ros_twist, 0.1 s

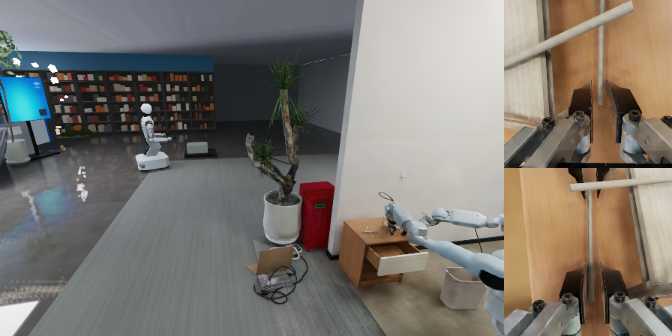R 709 -10 386, 37 57 -73, 93 -23 29, 13. L 730 73 387, 24 -31 -92, -92 22 -32, 12. Camera -629 1500 1481, 93 -20 -32, -22 -98 0

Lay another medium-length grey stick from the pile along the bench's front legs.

right_twist: {linear: {x: 0.001, y: 0.001, z: 0.012}, angular: {x: 0.00, y: 0.00, z: 0.00}}
right_gripper: {position: 0.017}
left_twist: {linear: {x: 0.000, y: 0.000, z: 0.014}, angular: {x: 0.00, y: 0.00, z: 0.00}}
left_gripper: {position: 0.016}
